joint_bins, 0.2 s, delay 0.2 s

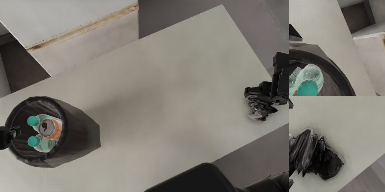R joints 90 -78 -62 -111 -144 35 -52, 235 -468 67, 0 0 -100, -59 -81 0, 106. L joints 48 99 51 -108 101 64 7, 428 386 215, 34 -15 -93, -38 -93 1, 29. Camera 157 42 1050, 25 -10 -96, -37 -93 0

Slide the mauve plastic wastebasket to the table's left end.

128 128 128 128 128 128 128 254 126 125 128 131 117 131 117 1
